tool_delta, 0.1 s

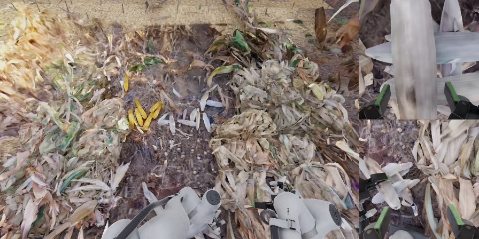R 417 961 180, -36 90 26, 93 36 4, 90. L 157 1167 183, 1 100 0, -87 0 -49, 90. Camera 1547, 0 79 61, 100 0 0

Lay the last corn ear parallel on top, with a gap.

R500500500 L500501460500500500501
